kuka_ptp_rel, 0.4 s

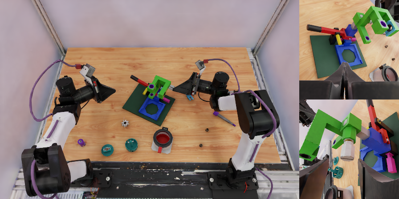R joints 9 109 47 59 -63 51, 368 -78 161, 30 95 -2, 56 -20 -80, 50. L joints 7 69 38 12 58 -8, 324 199 214, 61 -77 -17, -67 -62 41, 0. Camera -172 22 954, 52 2 -86, 1 -100 -2

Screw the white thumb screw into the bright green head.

R: PTP_REL {A1 3.52, A2 -5.80, A3 -6.45, A4 3.85, A5 8.87, A6 -31.35}
R: GRIP(51.1)
